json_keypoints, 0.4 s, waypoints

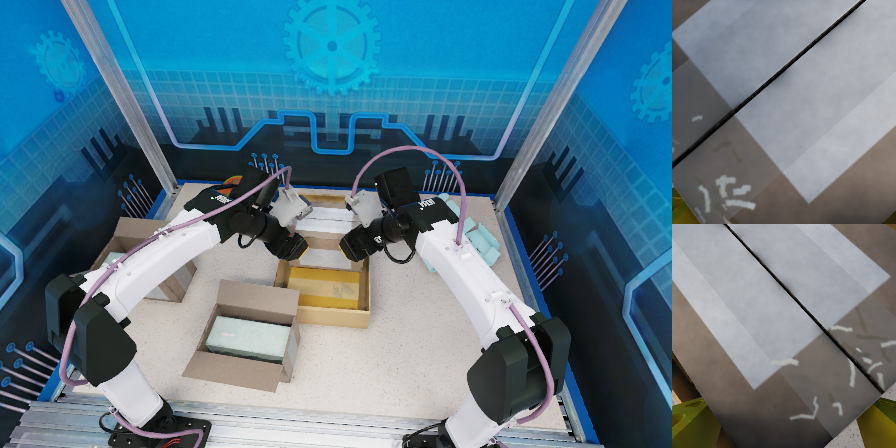R 374 -94 231, 40 46 -80, 72 -69 -3, 68. L 381 64 213, 41 -40 -82, -71 -70 -2, 69. Camera -83 -67 818, 65 4 -76, 6 -100 0
{"right": {"points": [326.5, -148.7, 326.5, 342.3, -63.6, 232.5, 405.9, -124.1, 229.4]}, "left": {"points": [331.3, 112.2, 311.0, 349.5, 33.1, 212.1, 412.7, 95.3, 213.8]}}

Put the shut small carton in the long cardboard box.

{"right": {"points": [378.7, -129.6, 325.2, 396.7, -40.7, 236.0, 460.7, -96.0, 233.9]}, "left": {"points": [380.2, 102.0, 318.4, 396.1, 11.1, 230.7, 461.6, 65.0, 227.9]}}
